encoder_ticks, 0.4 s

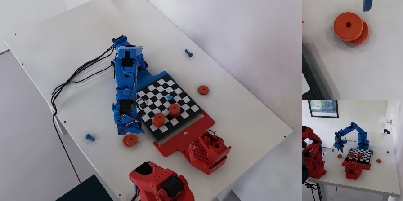R joints 38 49 -34 77 98, 216 -158 67, 1 2 -100, -56 -83 -2, 44. Camera 630 -405 931, -45 35 -82, 60 80 1
2479,2601,1655,2922,3162,44

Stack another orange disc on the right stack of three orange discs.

2491,2640,1642,2898,3186,44
